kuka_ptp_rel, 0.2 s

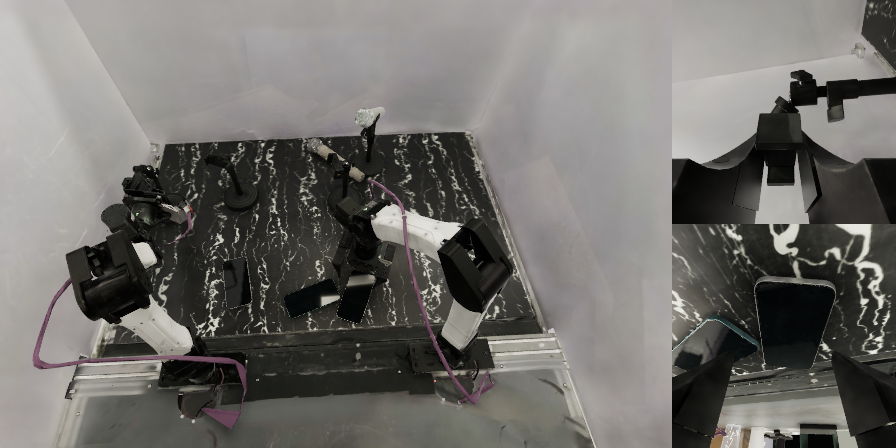R joints 40 99 67 -56 -2 63, 203 -89 61, 1 4 -100, -38 -92 -4, 91. L joints 27 101 40 58 30 101, 452 479 192, 100 -5 -4, -3 17 -99, 27. Camera -173 -9 928, 53 -3 -85, -5 -100 0

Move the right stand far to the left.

R: PTP_REL {A1 0.00, A2 -0.17, A3 -0.45, A4 0.44, A5 0.00, A6 0.00}
L: PTP_REL {A1 -0.22, A2 0.14, A3 -0.05, A4 -0.36, A5 -0.47, A6 -0.16}
L: GRIP(0.0)
